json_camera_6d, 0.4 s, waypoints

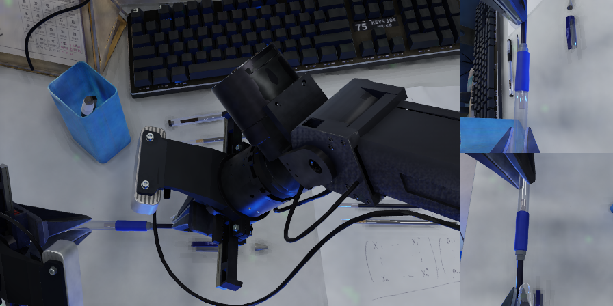R -45 68 680, -62 39 68, 4 -86 51, 3. L -151 74 689, 71 -25 66, 1 94 35, 9. Camera 715, -6 -52 -85
{"right": {"position": [-0.045, 0.068, 0.680], "rotation": [-0.785, -0.342, -0.516, 0.035, -0.857, 0.514], "gripper": 0.003}, "left": {"position": [-0.151, 0.074, 0.689], "rotation": [0.704, 0.237, -0.670, 0.013, 0.938, 0.346], "gripper": 0.009}}

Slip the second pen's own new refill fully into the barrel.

{"right": {"position": [-0.056, 0.069, 0.681], "rotation": [-0.782, -0.342, -0.522, 0.028, -0.855, 0.518], "gripper": 0.000}, "left": {"position": [-0.151, 0.073, 0.689], "rotation": [0.700, 0.232, -0.675, 0.019, 0.939, 0.343], "gripper": 0.000}}
